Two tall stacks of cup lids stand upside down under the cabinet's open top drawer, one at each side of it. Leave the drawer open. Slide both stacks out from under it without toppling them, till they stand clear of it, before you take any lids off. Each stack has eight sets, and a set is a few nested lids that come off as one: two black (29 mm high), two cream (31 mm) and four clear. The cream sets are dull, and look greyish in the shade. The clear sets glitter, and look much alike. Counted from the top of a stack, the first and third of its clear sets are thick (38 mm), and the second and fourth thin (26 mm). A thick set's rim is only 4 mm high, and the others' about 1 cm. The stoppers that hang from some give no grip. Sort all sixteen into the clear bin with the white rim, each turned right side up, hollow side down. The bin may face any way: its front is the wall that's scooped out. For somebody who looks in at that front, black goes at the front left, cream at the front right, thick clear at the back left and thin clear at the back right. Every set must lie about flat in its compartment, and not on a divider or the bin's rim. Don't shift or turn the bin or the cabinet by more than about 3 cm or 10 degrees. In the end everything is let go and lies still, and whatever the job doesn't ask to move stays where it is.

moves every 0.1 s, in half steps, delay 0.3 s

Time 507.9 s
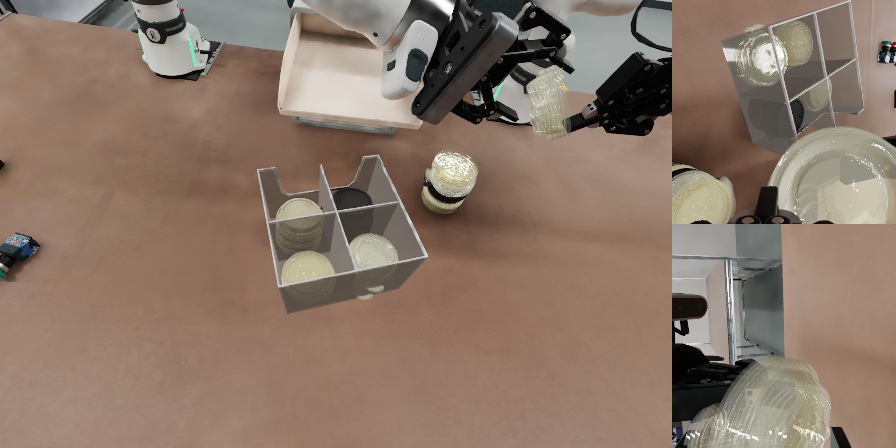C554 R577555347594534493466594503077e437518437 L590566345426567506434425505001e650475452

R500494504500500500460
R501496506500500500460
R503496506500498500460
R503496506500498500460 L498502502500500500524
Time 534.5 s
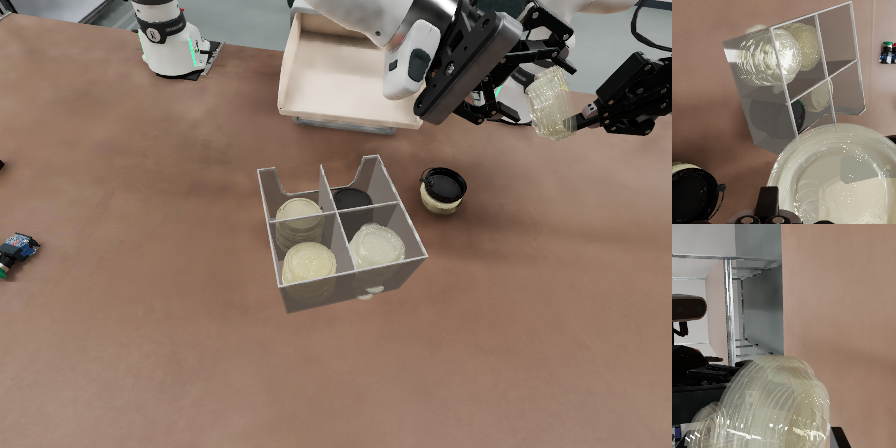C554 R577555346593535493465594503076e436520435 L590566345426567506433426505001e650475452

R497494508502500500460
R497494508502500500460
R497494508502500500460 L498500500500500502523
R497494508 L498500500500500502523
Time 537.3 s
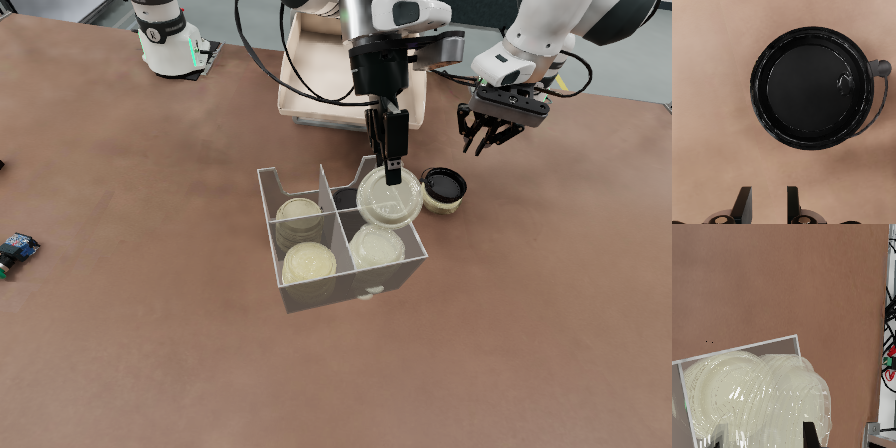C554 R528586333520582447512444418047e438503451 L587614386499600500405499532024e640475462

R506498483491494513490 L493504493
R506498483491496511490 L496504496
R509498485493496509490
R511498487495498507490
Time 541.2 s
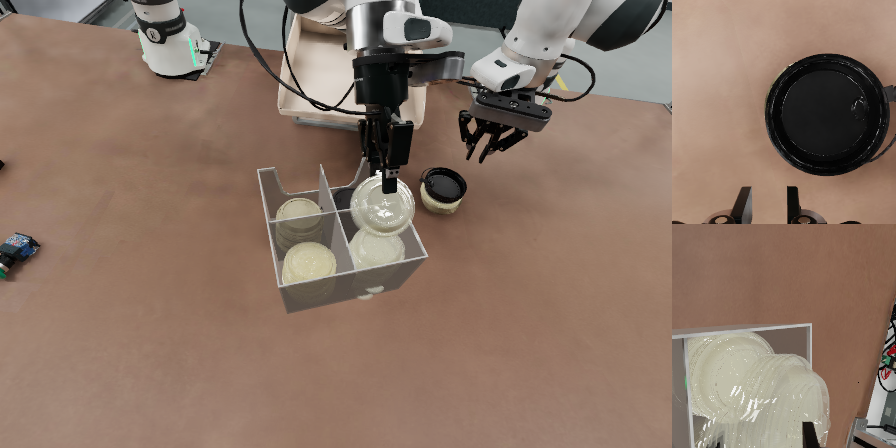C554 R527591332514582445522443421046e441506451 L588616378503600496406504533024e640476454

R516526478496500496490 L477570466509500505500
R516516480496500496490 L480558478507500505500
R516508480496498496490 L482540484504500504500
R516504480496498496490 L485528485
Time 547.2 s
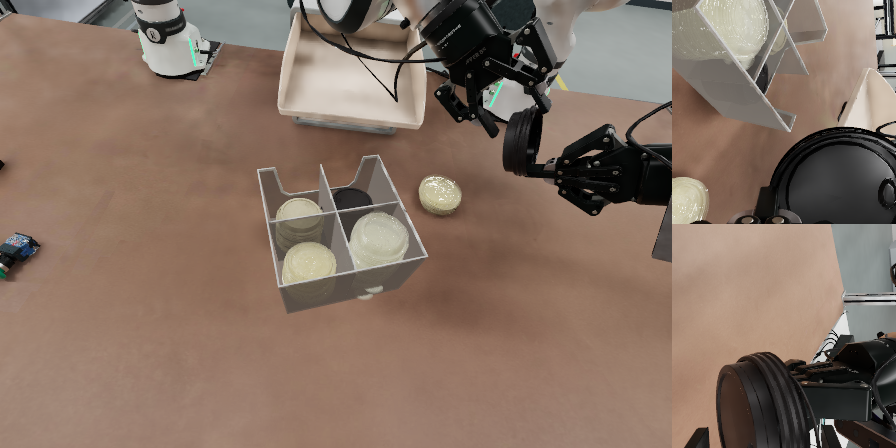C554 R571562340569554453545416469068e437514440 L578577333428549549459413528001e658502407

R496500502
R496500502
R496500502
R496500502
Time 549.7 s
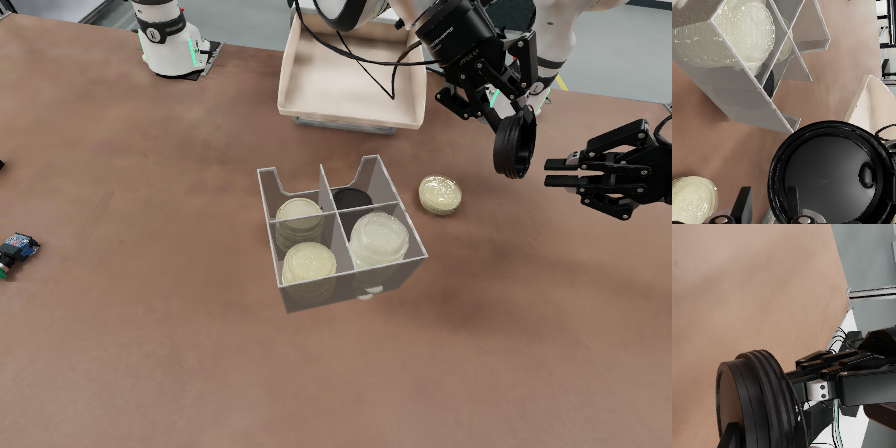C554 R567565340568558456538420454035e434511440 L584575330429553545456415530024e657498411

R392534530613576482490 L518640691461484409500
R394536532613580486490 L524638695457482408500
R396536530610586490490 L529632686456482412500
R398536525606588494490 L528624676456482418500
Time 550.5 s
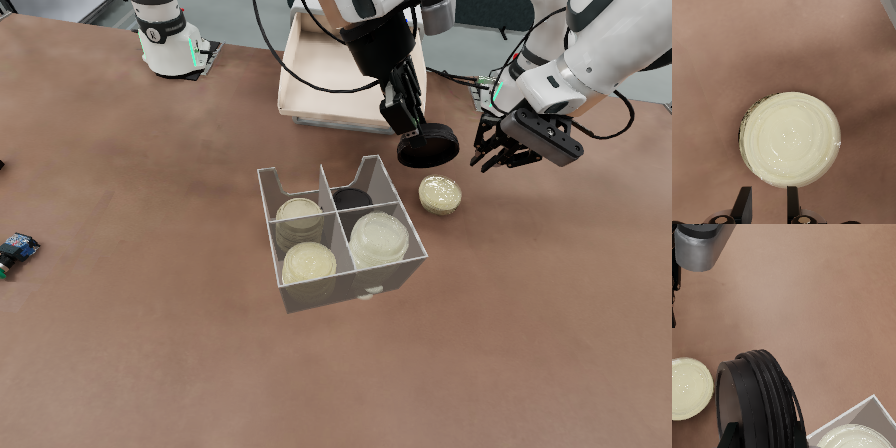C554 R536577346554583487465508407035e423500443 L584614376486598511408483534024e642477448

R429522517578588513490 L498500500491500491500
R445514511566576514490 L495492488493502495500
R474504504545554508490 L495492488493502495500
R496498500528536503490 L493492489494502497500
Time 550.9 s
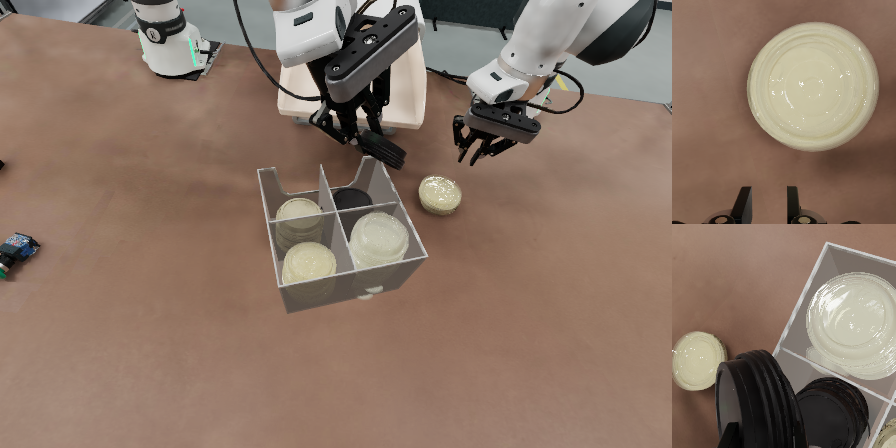C554 R518583350543590503424538447035e421498443 L586620385498600503405497532024e640476454

R514494495516520499490 L493492491494502497500
R522494494510510495490 L493492493496502496500
R526492494505506493490 L491492495
R525492492505504493490 L492494497
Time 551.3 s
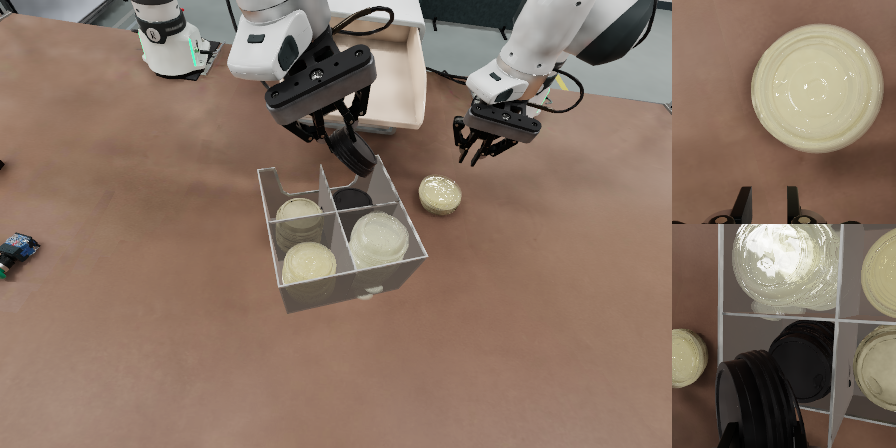C554 R511585352538592510412539473035e420498443 L586620384499600501405499532024e640476454

R525492492503504494490 L494496501
R525492492503502494490
R523494490
R517498488
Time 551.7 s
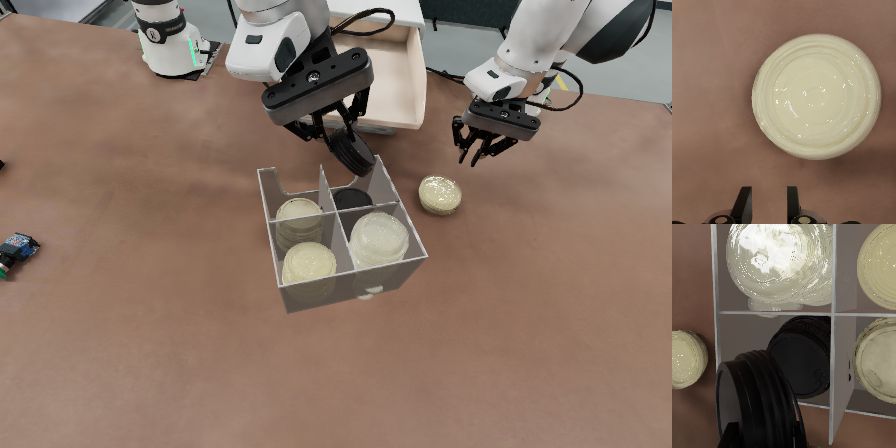C554 R512585352539592510412540475035e420498443 L585619383500600500405500533024e639476454

R511502489
R505504491
R502502496
hold
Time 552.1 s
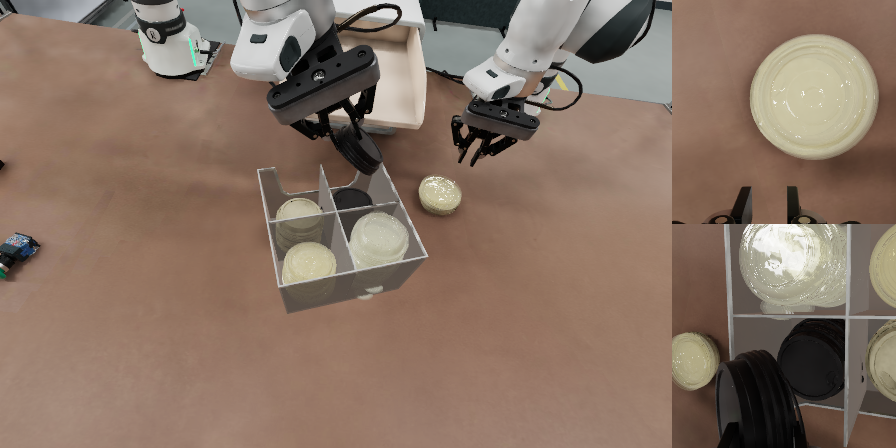C554 R514584351541591511413542476035e421499442 L585620383500600500405500533024e639476454

R498498502
R496496504
R496498504
R496498504
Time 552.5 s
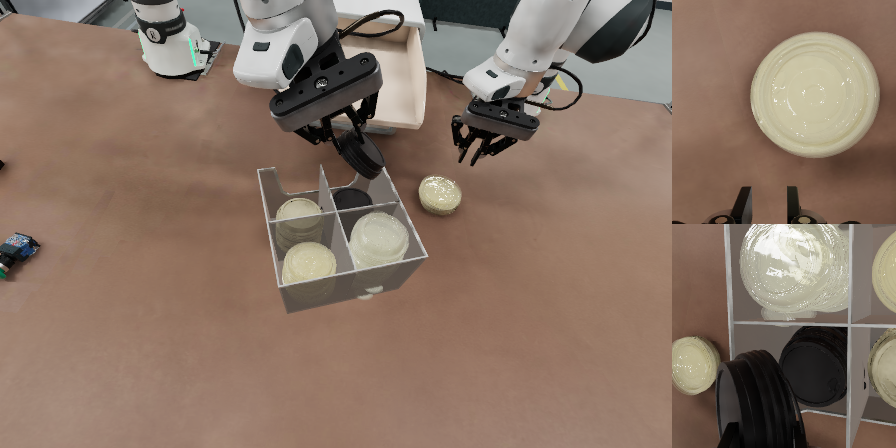C554 R515584350541591511413542476035e421500441 L585619383500600500405500533024e639476454

R496498504
R496498504
R496498504
R496498504
R496498504
R496498504
R496498504
R496500504
R496500504
R496502504
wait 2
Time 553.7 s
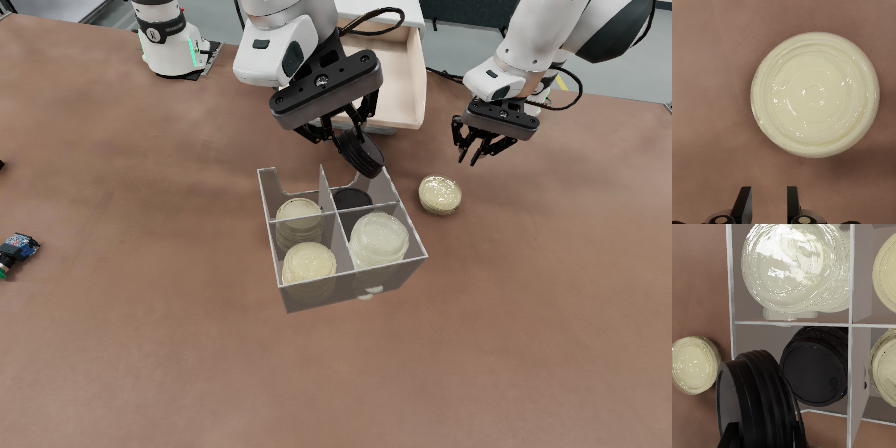C554 R515584350541591511413542476035e421500441 L585619383500600500405500533024e639476454

hold
hold
hold
hold
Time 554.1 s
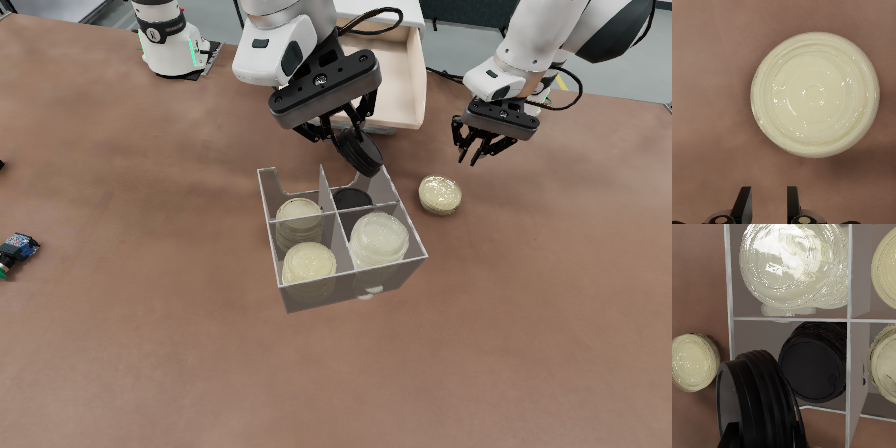C554 R514584351541591512413542476035e421500442 L585619383500600500405500533024e639476454

R504510496 L497506490
R505520493 L496512480
R511548489500502502490 L492528455
R517572484 L488546433
R520584482 L481564419
R526590481498500502490 L474580416507500507500
R527578483 L472586436509500509500
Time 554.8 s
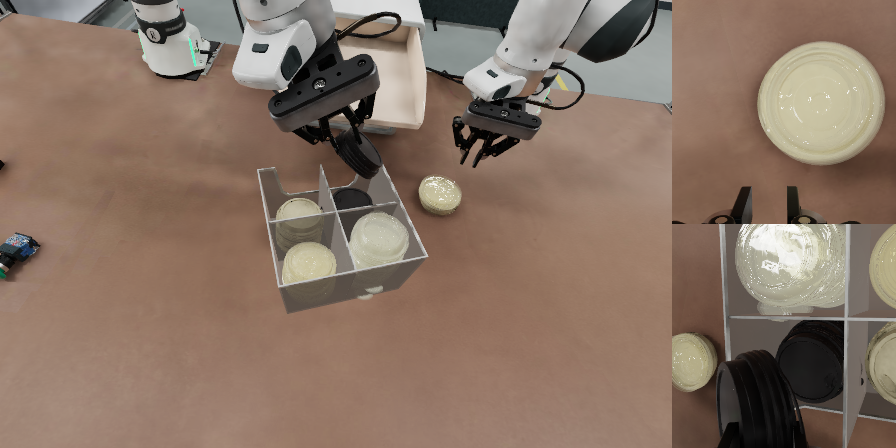C554 R514587351540591512412542476035e422501441 L586619379503600497406504533024e640477450

R525562486 L474584456507500509500
R523544488 L476574476507500507500
R521534488 L477560488505500506500
R519522488 L479542494
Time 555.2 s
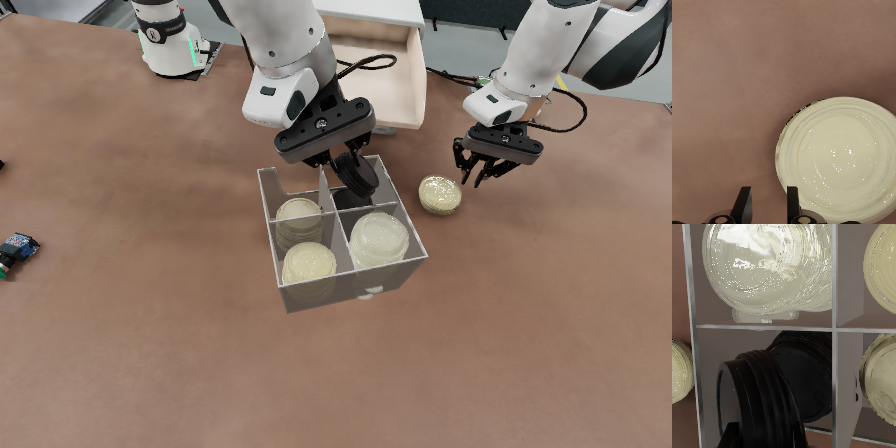C554 R515599351539591512412541477035e424504438 L586626369502600498406503533024e640481438

R519516488 L482530496
R517512488 L484524495
R517510488 L487522495
R517510488 L487522495
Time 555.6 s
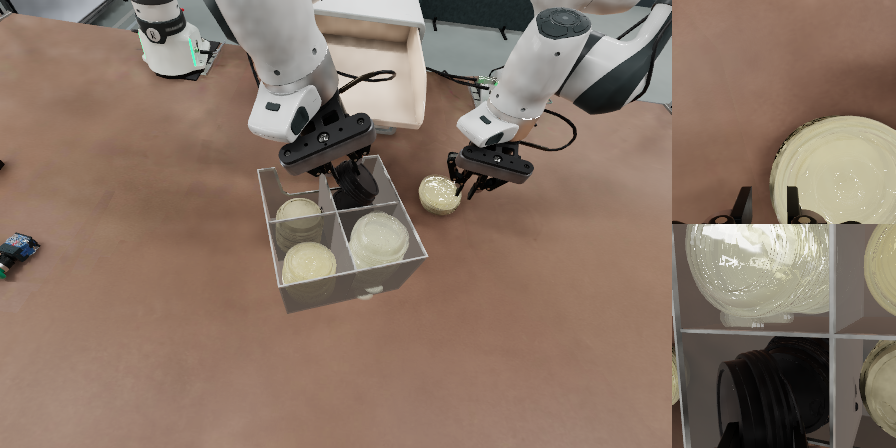C554 R516602351539591512412541477035e424506438 L585631369502600500405502532024e640484431

R517510488 L490522497
R517510488498500500514 L492520497500500504476
R513508489498500500507 L494514499500500502476
R507506489498500500507 L496508500502500500478
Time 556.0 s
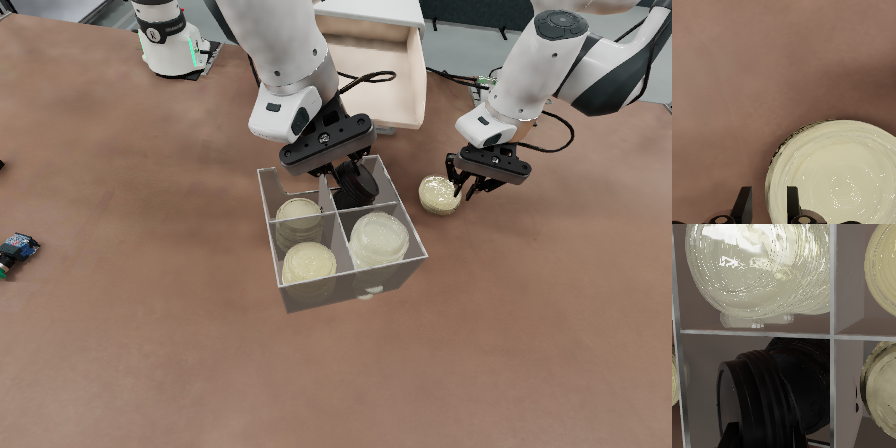C554 R516602350539591511412541477035e425506437 L584633368501600500406501533024e640484430

R501502494 L501510506502500500494
R496492496 L501508506
R490484499 L501508506
R484470499 L501506506
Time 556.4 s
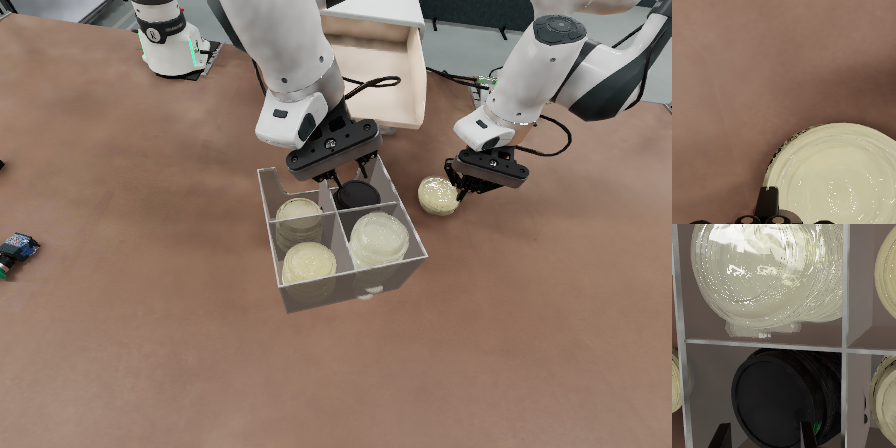C554 R518604349540591511412541476041e426508437 L583633367500600499406500533001e640485429

R476460500 L501506506
R473438509 L501498506
R470420519502502504500 L501490506
R494406521501508494500 L501476506
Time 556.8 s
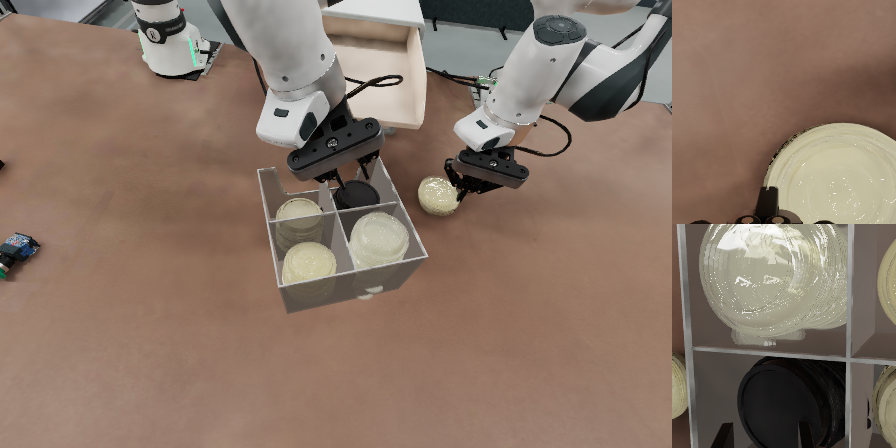C554 R519602348541591510413542476041e425508437 L583633367500600499405500533001e640485429

R520400522503512484500 L501462506
R562384522507522463523 L501430506
R596372521509528445523 L503400508
R616362519510532433522 L510372501502500504499
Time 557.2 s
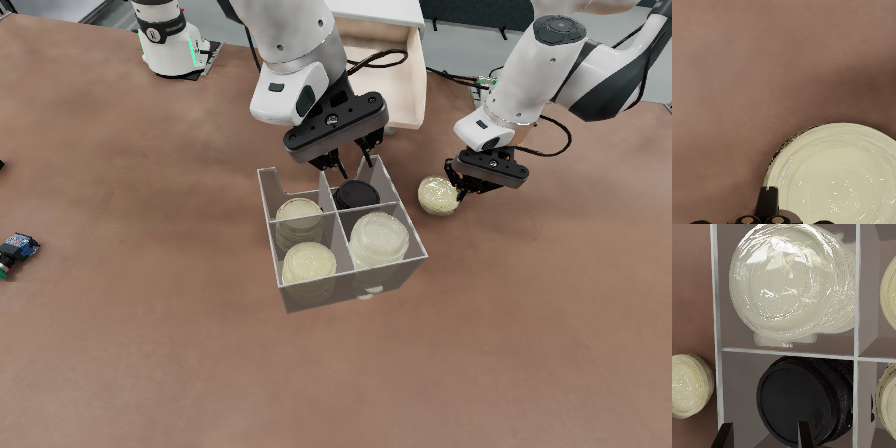C554 R520590347544590507413544476041e424505438 L583633367500600499406500533001e640485429

R622358519511532429510 L520356498501498508499
R618360519511528429500 L529346485500494524500
R612366518512526431500 L536346475501488538499
R588392516511520443500 L542334458505484556499
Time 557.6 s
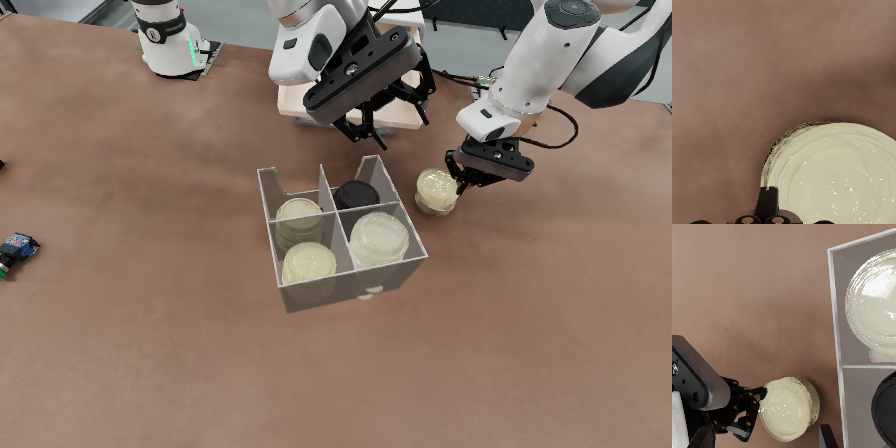C554 R540569346571570501430571490064e423502440 L580622366496600502405496531001e641482436

R569418512510516455500 L545326446508480568500
R541454506508510473500 L540316436511478577499
R522476500505506484500 L530308431512478583499
R512492497503502490500 L516324438511484577499
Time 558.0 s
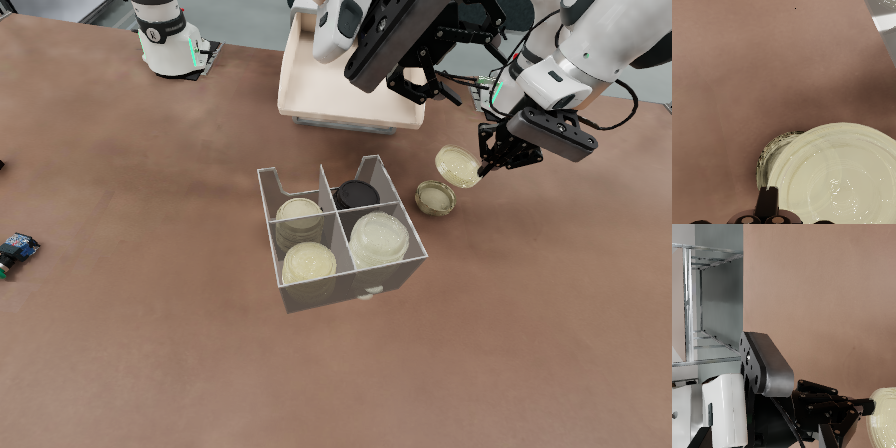C554 R557550348590544495456590500065e423502440 L583601358471596504407471522001e643477448

R508498497501502494500 L505342445510488569500
R522506498 L493382463507492552500
R536510501 L484414475503496538499
R556518501 L477446488498500526500
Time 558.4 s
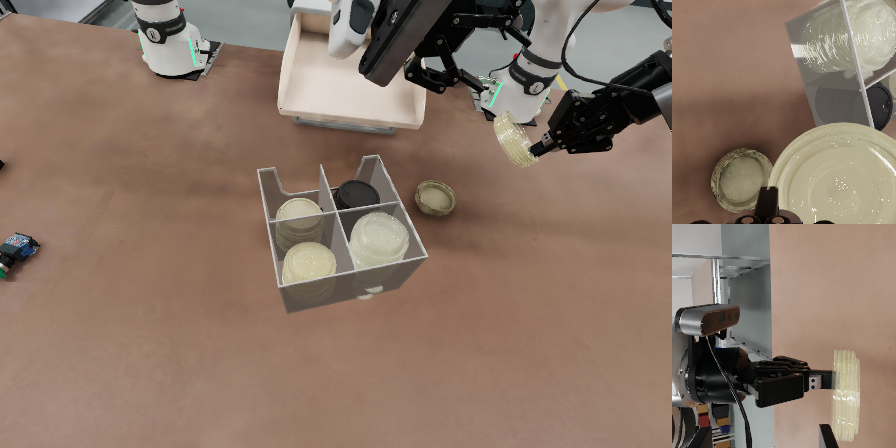C554 R560548348592539493461592503065e424503440 L590578348438578506422438507001e647475452

R574526499 L475462494498502520500
R578530497 L478470498495504516500
R576532495 L482470500495504514499
R558526493 L484468499495504513499
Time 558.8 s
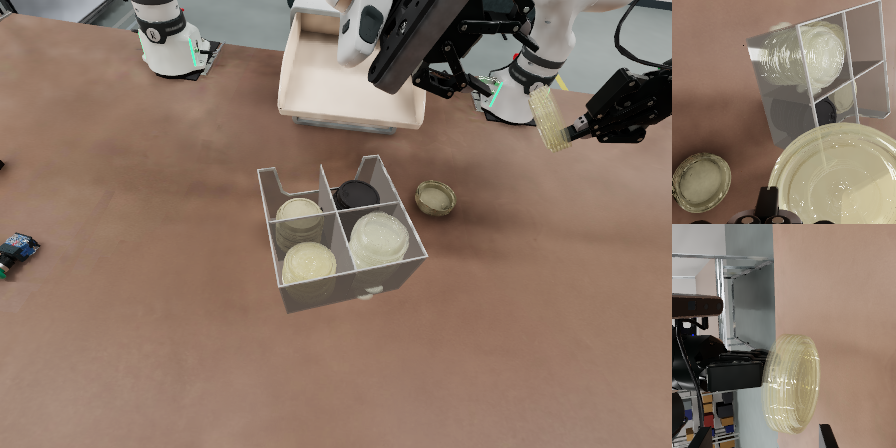C554 R565549348592538494463593503065e427507438 L591571345430571506429430502001e648476451

R543516492 L484468499495502513499
R525506492 L488472499495502511500
R512500495 L494482501497500506499
R506498499 L498490502
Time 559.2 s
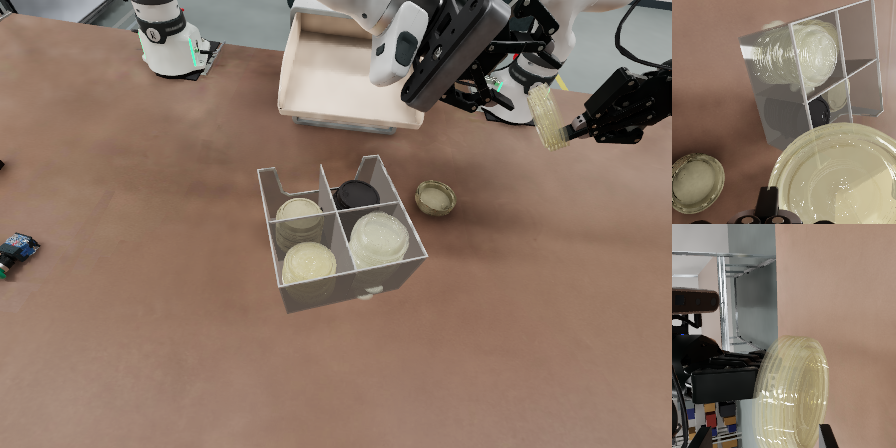C554 R574554348593537494463593503065e433514436 L589570345428569507431428503001e649476450

R502500502 L498494504
R503502506 L499496506
R503504506 L499498506
R505504506 L501498506
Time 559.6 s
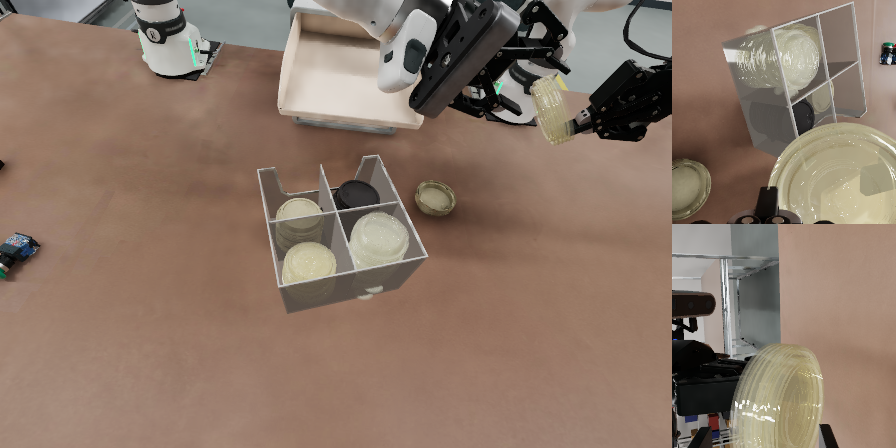C554 R575553347593536493464593503065e435517436 L588568344426567506434425504001e649476450

R503502506 L502498504
L504498504
L502500504
L502502504
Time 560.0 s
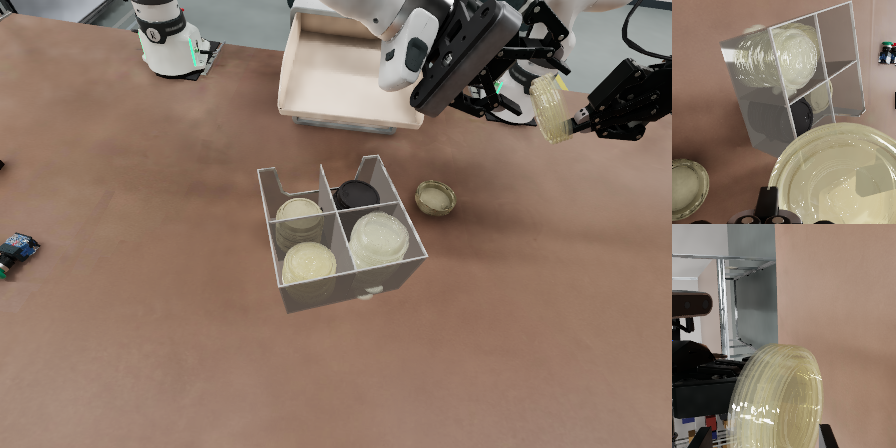C554 R576554347592538493463593503065e435517436 L588567344426567506434425505001e649476450

L503504506
L502504504
L500504502
hold
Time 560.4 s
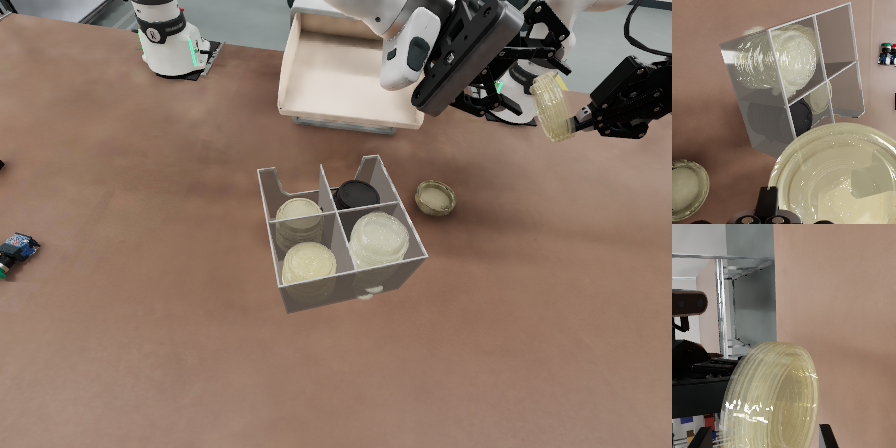C554 R576554347592538493462593503065e435517436 L588567344426567506433426505001e649476451

hold
hold
hold
R498498502500498500460
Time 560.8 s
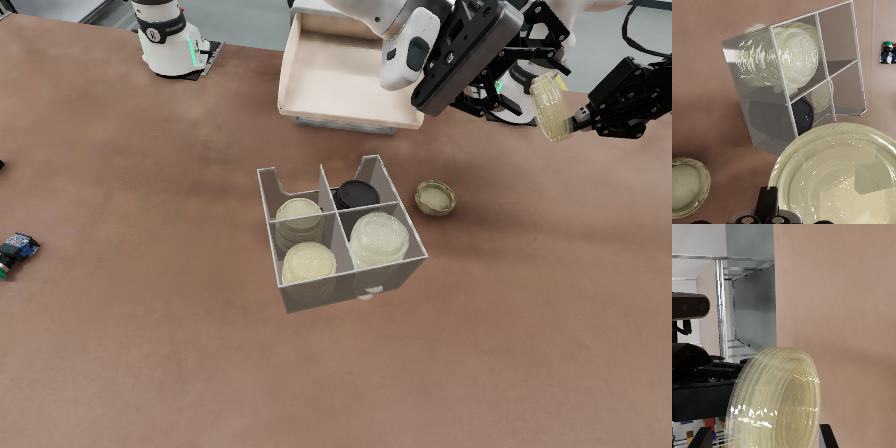C554 R576554347592538493462593503065e435517436 L588567345426567506433426505001e648476451

R500500502500498500460
R498500502500498500460
R498500502502498500460
R498502502502498500467
R498502502502498500468
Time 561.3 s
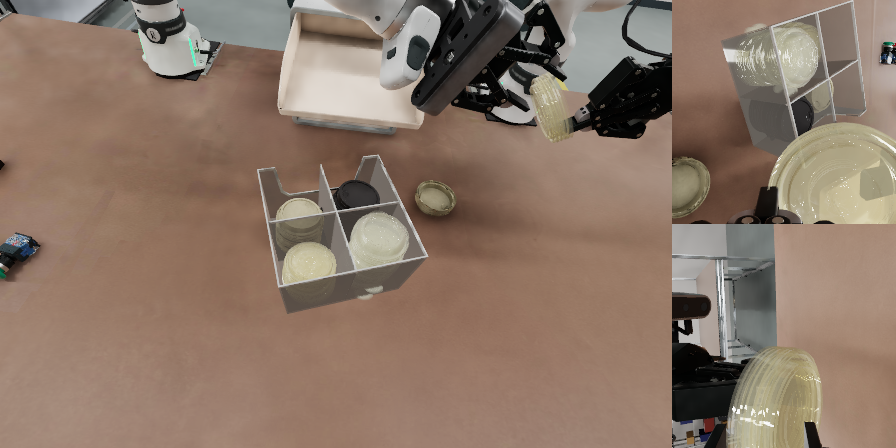C554 R576553347592538493462593503033e435517436 L588567345426567506433426504001e648476451

R500502502502498500468 L500500498500500500523
L500500498498500500523
L502498498498500500522
L504496500500500500509
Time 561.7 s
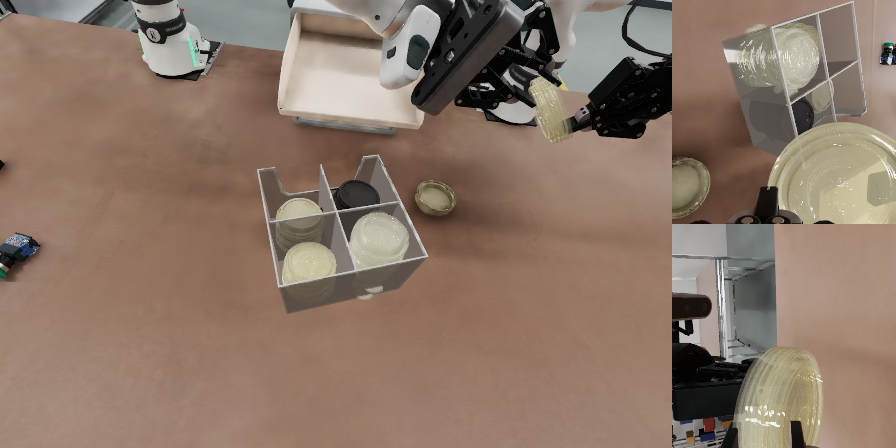C554 R576554347592538493462593503032e435517436 L588567345426567506433426504002e648476451

R498502498496500500490 L522480498
R494502497494500503490 L538466499
R471512489475496512490 L547474508497504494500
R448522483458492522490 L548486520497506488500
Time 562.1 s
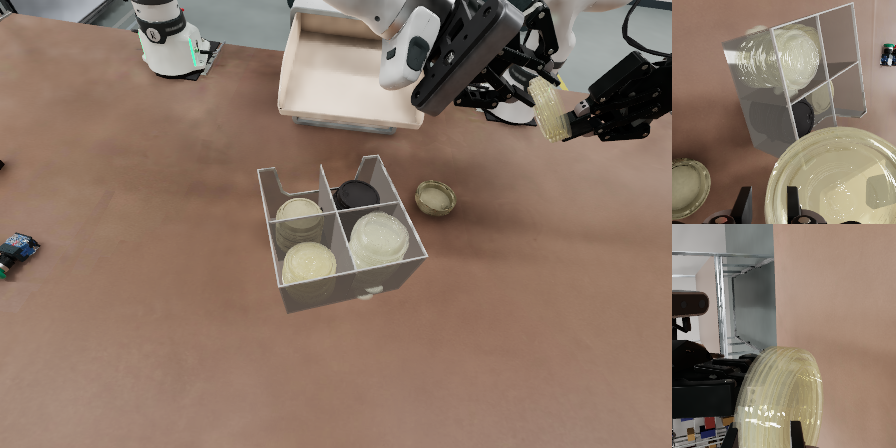C554 R576554347592538494462593503032e435517436 L588567344426567505433426504024e648475452

R405536473429482541490 L529542550493512470500
R372548466409472557490 L509594575492514457500
R344554464398460570490 L489644601489518443500
R330556465395452578490 L477672617486520433500
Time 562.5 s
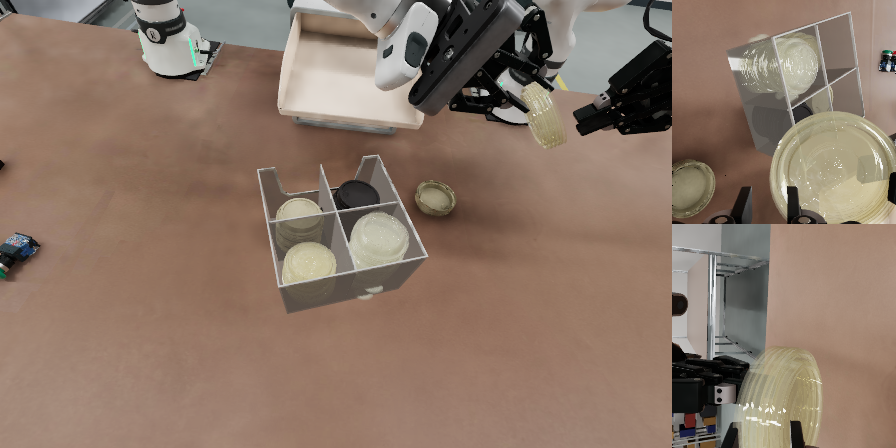C554 R571557344589545491455588486032e433515437 L593564345428569503431428506024e648475455

R324556466399442584490 L473682623485522429500
R326558468404436587490 L477680623485522427500
R328558470414428590490 L481672616487524429500
R335558473422422594490 L480668608488524433500
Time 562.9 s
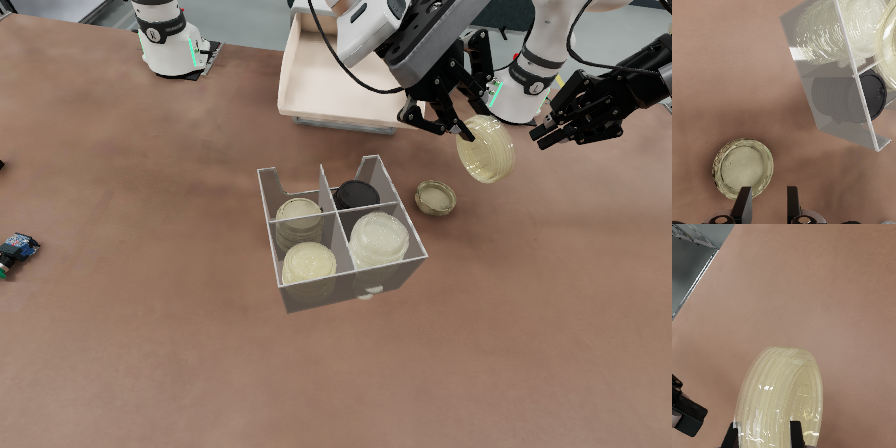C554 R549566336571568479438546437032e428507440 L589587359452588504414452516024e644474460

R337556473435414596490 L478644586493522444500
R341552473443410598490 L472628569496520458500
R359544475458416590490 L473590539502516476500
R378536479467424581490 L476562518505512489500
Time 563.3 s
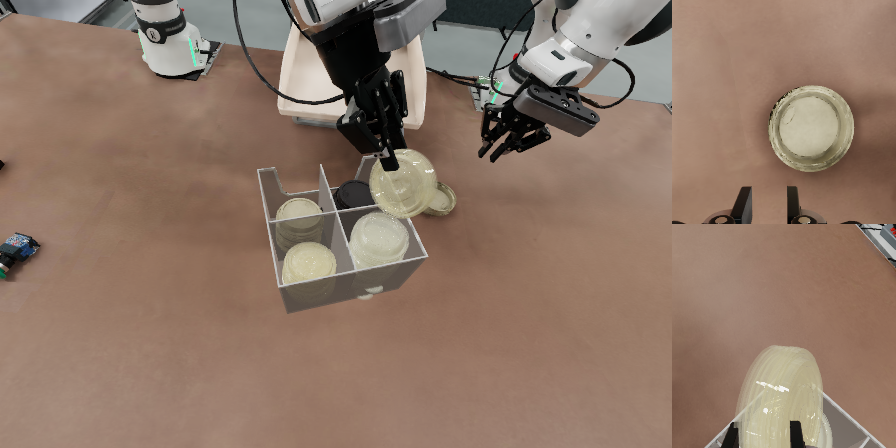C554 R522576329542585468461485409031e425501443 L587611377489599499404490526024e640475460

R417522490479442560490 L482536504506508497500
R448512499488458541490 L485518493504506500500
R476500506494474523490 L489508489502506500500
R493494509497484512490 L491504487500506498500
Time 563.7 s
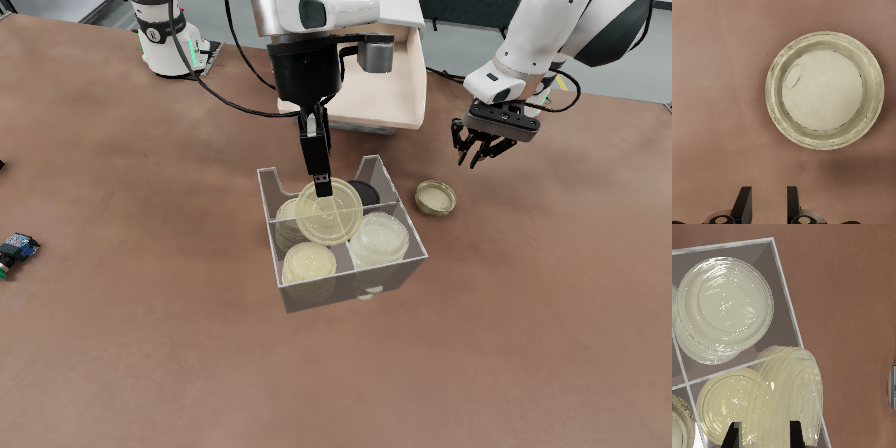C554 R501584323516591462509460409031e423499443 L585622384500600499405500530024e639476452

R499492510499488506490 L491506489500506498500
R503492510498490504490 L491506489502506498500
R503490510498492504490 L489506493
R503490510498494504490 L492508497
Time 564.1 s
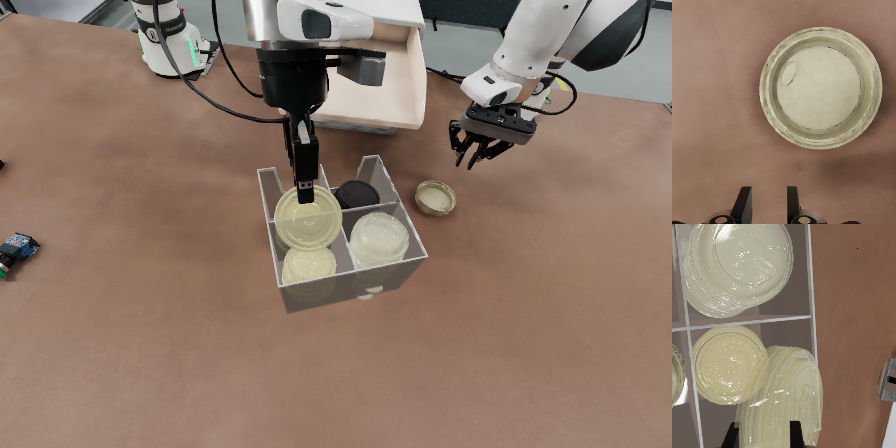C554 R498585322511592462520460410031e423499443 L585622383500600499405500531024e640477450

R503492510 L494508501
R501494508 L498506502
R499498506
L500496504
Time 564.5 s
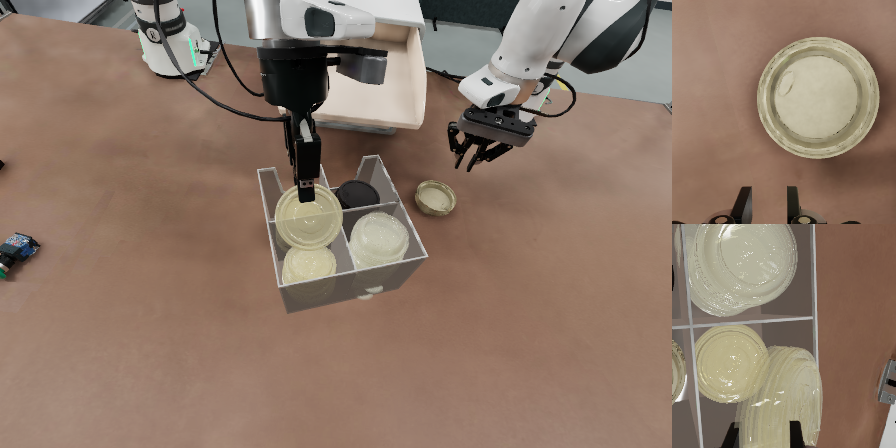C554 R498584323511592461523460411031e423499444 L584623382500600500405500533024e640477448

L502494502
L502494502
L504494502
L506494499
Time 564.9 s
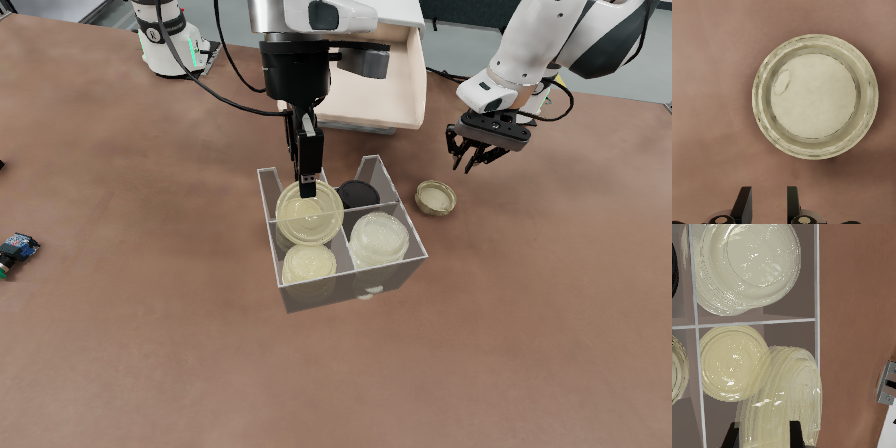C554 R498584324510592461524460411031e424498445 L583624382500600501406499533024e640478446

R504498498 L506494499
R504498498 L506494499
R504498498 L506494499
R504498498 L506494499
R504500498 L506494499
L504496502
L504498502
L502500504
L503502506
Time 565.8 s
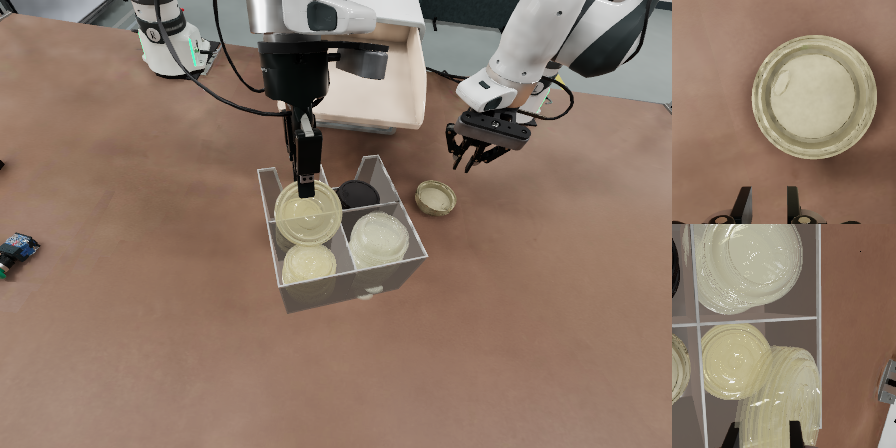C554 R498584324510592461524460411031e424498445 L584623382500600501406500533024e640477447

L501504506
L500502504
hold
hold
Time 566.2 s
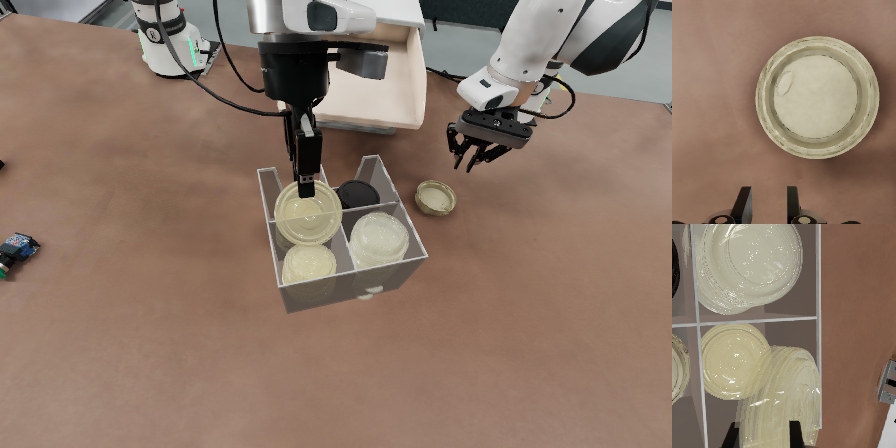C554 R498584324510592461524460411031e424498445 L584623382501600500406501533024e640477447

hold
R504510498 L495506490
R504520498 L492512481
R506550495504500500490 L488530455
R507580493 L484546431
R509596491506500499490 L472562416
R511600487 L464578413505500508500
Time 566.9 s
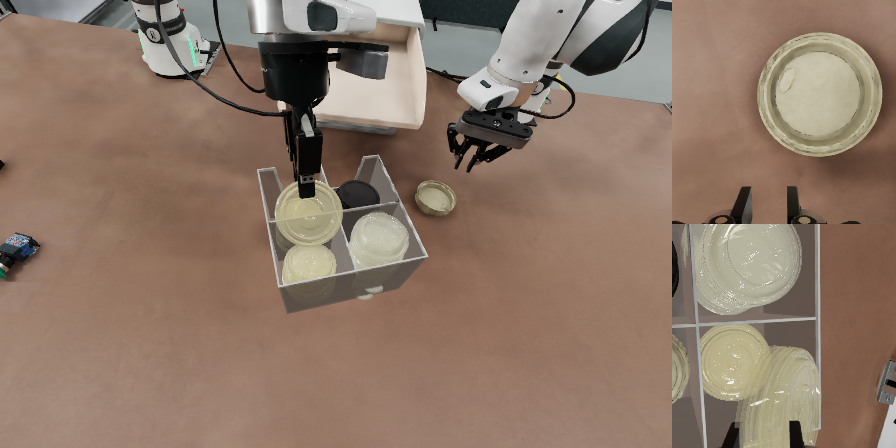C554 R498585324510592461524460411031e424499444 L585623381502600499406502533024e640478446

R509584487 L462586433509500507500
R509564485 L467586451509500507500
R506544483 L473578470507502505500
R506534483 L478566480
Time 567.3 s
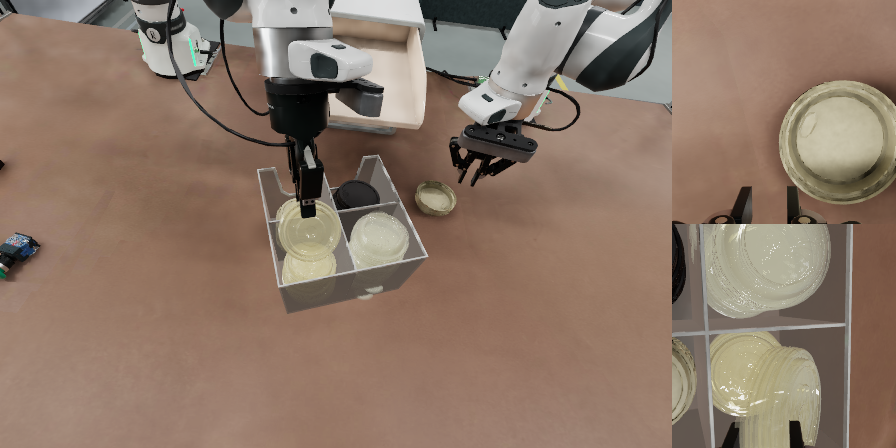C554 R499598324510593464525462411031e426503441 L585627371502600497405503532024e641481437

R505522484 L483550486
R505516486 L485536487
R503510488 L487528487
R503508488 L489526487
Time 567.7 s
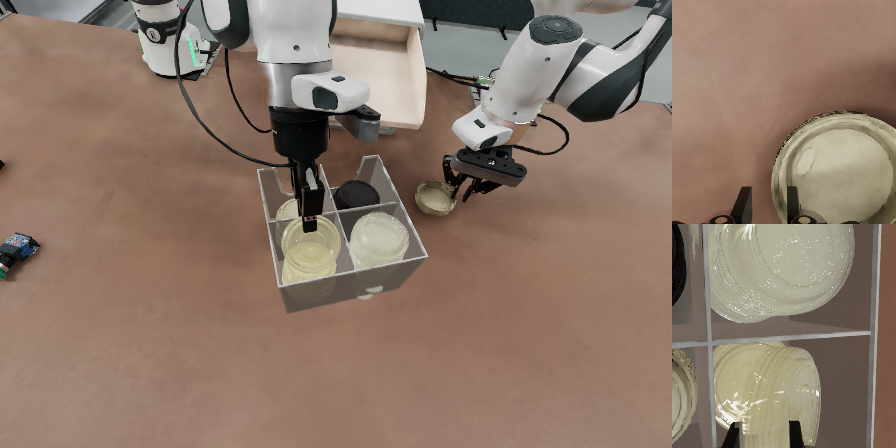C554 R500604323510593464525463411031e427506439 L583635369501600500405501533024e641485428

R503508490 L489526487
R501508490 L489526489
R501508490502502498514 L489526495504500502476
R501506492502500498507 L492520499504500502476
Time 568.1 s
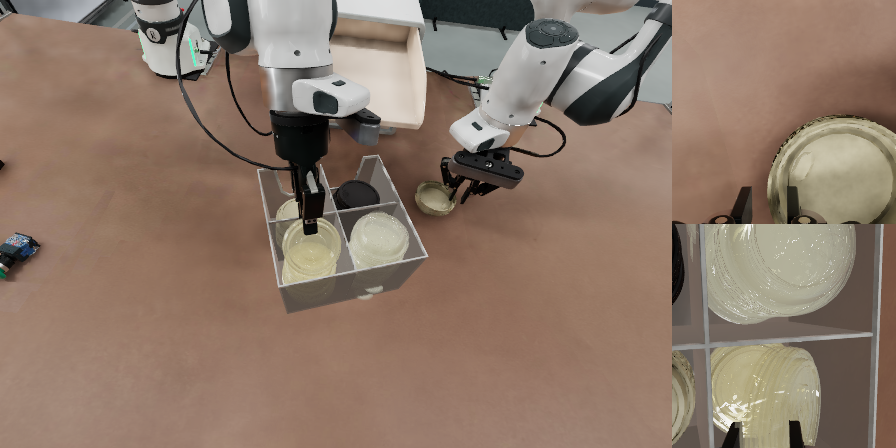C554 R500604323510593464525462411031e427507438 L582635368501600499406501533024e641487426

R502504496502500500507 L496512500502500502478
L503508508502500500494
R501492506 L505508510
R499486510 L505508510
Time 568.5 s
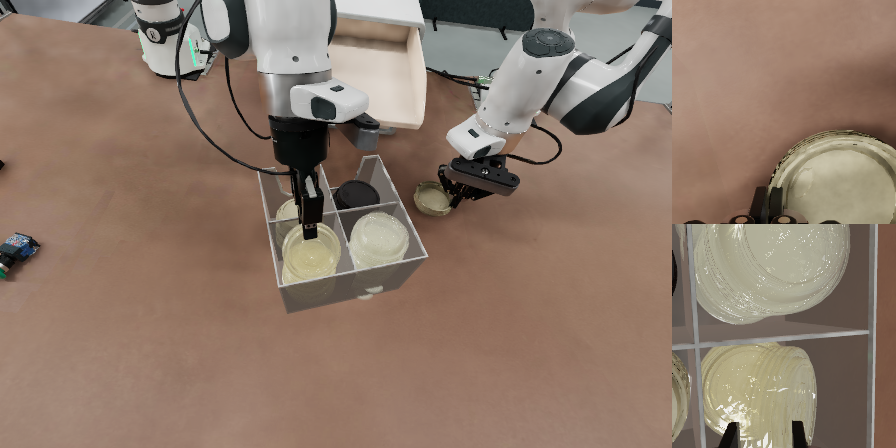C554 R500605321511593464523462410040e427508438 L581637366500600499406500533004e641488423

R495470516 L505506510
R492454521 L505506510
R490430527500498502500 L505498510
R491408531 L505492510
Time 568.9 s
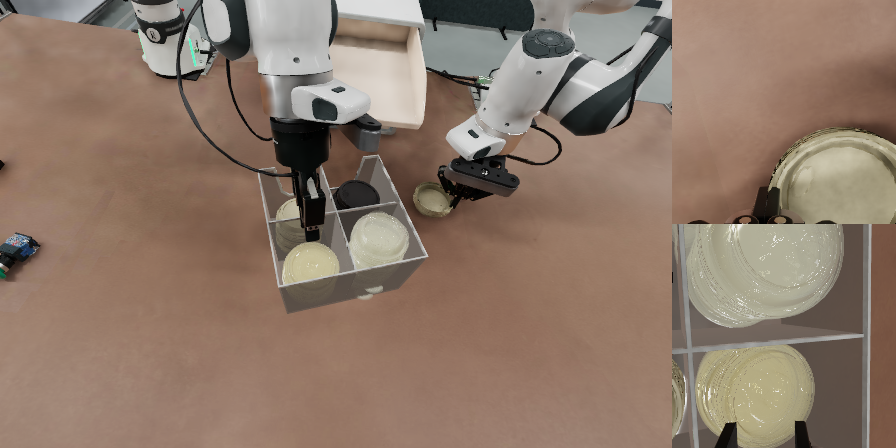C554 R501605321511593464523462410037e427508437 L581637366500600499406500533003e641488423

R516402541498488496500 L505476510
R539408551493478493500 L505462510
R578408567485462485500 L505430510
R608408580478452478500 L509400509
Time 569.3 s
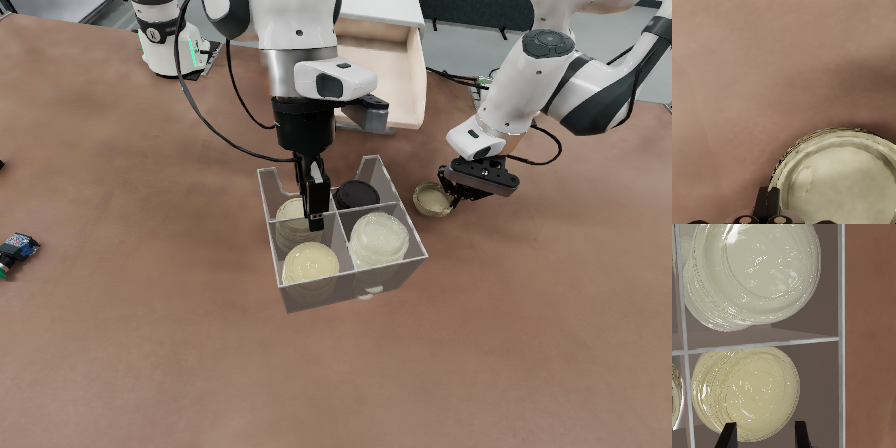C554 R503594321513592462523460411037e426505440 L581637366500600499406500533003e641488423

R627404593472444475532 L514376505504502502498
R636400598467442473532 L522364500504504504498
R636396598463442473531 L527366483512508517498
R635396596459444474518 L525374470521512528498
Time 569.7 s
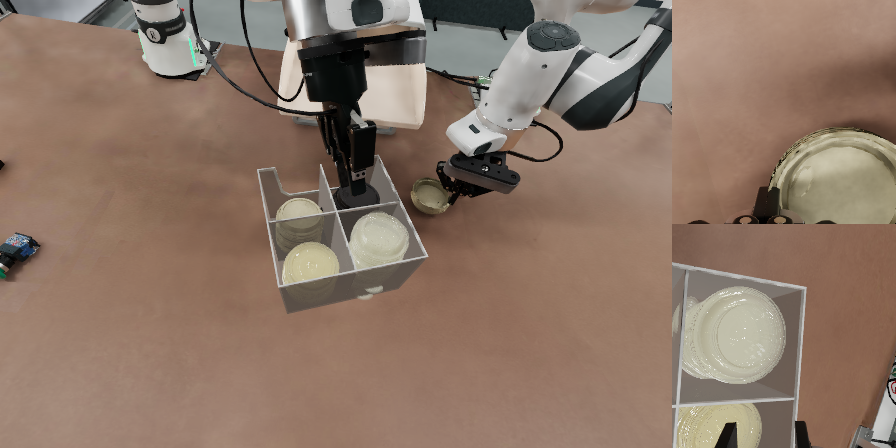C554 R521579328531584456536447423038e425500443 L577631365497600501405497532003e642486426

R625404587458450478506 L519376448530516547498
R616414580458456480500 L512374431538520561498
R586438560466466485500 L499370420539522573498
R562460544473474490500 L482368413542522583498
